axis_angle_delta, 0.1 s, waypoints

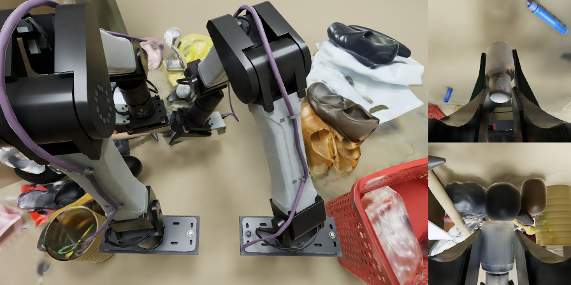R 277 138 137, -21 50 -84, -93 -37 2, 33. L 274 149 191, -1 0 -100, 96 28 -1, 23. Camera -85 3 743, 49 2 -87, 1 -100 -1

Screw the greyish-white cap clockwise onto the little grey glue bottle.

right position: 0.0 0.3 0.4; rotation: 0.99 0.10 0.12 1.2; gripper: 0.0
left position: 0.0 0.1 0.1; rotation: -0.02 0.00 -1.00 42.5; gripper: 2.0
